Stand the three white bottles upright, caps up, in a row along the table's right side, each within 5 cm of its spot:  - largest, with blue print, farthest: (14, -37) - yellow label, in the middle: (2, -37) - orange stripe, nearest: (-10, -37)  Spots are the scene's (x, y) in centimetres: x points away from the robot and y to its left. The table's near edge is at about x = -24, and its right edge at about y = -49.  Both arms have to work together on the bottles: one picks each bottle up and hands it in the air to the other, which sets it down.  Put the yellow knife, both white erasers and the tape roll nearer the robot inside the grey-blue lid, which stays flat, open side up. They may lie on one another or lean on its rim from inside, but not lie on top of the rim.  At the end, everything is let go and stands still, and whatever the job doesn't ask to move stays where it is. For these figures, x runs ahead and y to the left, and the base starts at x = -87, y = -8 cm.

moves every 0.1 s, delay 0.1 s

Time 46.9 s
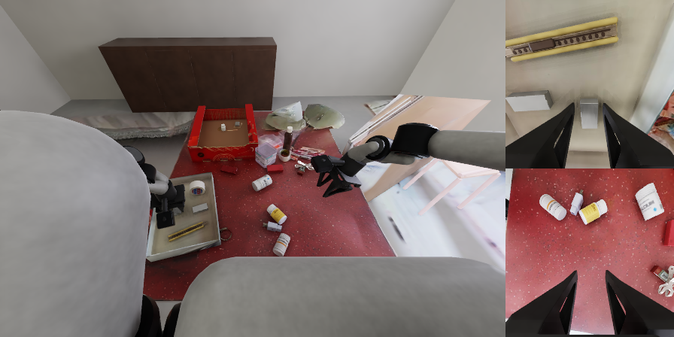C546 R556614336459591493482500598039e617527269 L436640333500600500404500473039e417536273

L516447510503514499526
L539461518504522497516
L555477526505526496500
L569493527505529496500
L574499525505530495500
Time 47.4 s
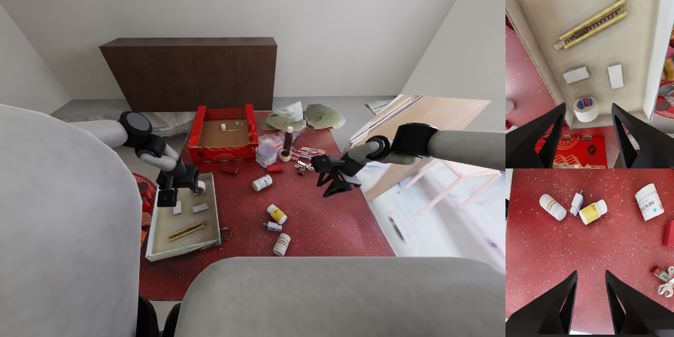C546 R556614336459591493482500598039e617527269 L455623343505600505401504510064e420533278

L572500527506530496500
L571501526506530496500
L571502525506529496500
L571502525506529497500
L568502523506527497500
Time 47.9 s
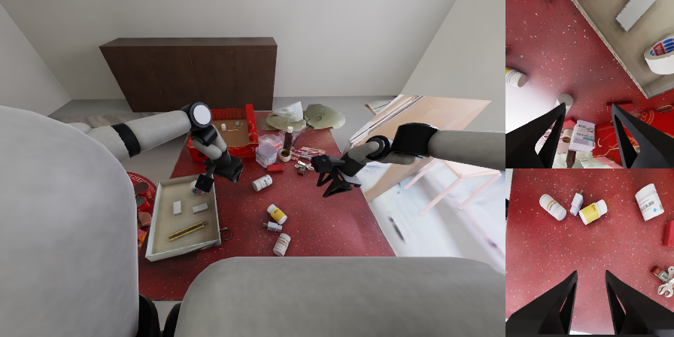C546 R556614336459591493482500598039e617527269 L485622356513598512417505555064e432545293

L565502520506525497500e543502528
L551507516506521498500e538487522
L540508517507518499500
L524508515506510499500
L512514506503505500500e517492507
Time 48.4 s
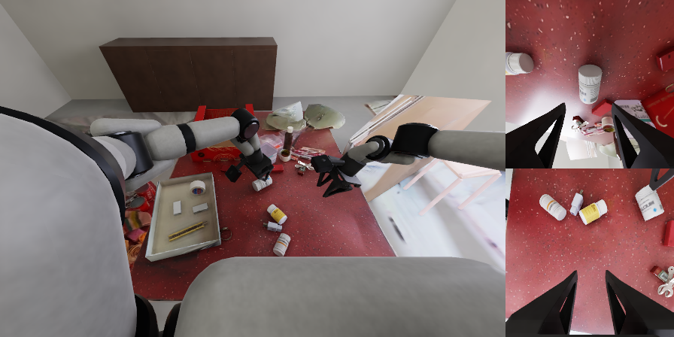C546 R556614336459591493482500598039e617527269 L512626366522596516444499583064e450548305

L505513499e510492504
L499504501
L501494505
L501497502
hold
